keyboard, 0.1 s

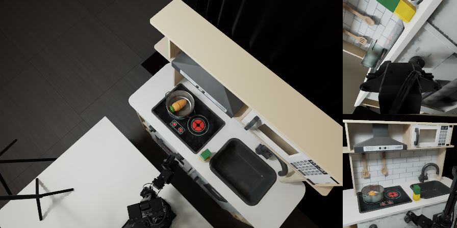R 4 1009 115, 56 16 81, 37 83 -42, 32. Camera 993, 0 95 30, 100 1 0

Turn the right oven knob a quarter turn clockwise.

> d4 f10 w1 k3 e2 l6
